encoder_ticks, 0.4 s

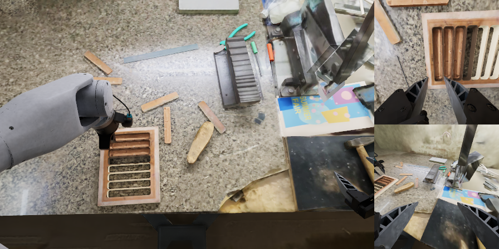R joints 0 53 22 -125 74 43 52, 248 -401 234, 76 28 -58, 36 -93 1, 82. L joints -52 -68 68 -103 -69 27 -48, 403 183 48, 4 5 -100, -100 0 -4, 33. Camera 159 -37 787, 34 -1 -94, -3 -100 0
2042,2651,2294,623,2892,2534,2641,82,1452,1274,2818,881,1258,2357,1507,33

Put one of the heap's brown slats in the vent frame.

2042,2651,2294,623,2892,2534,2641,82,1484,1255,2824,949,1278,2333,1481,34
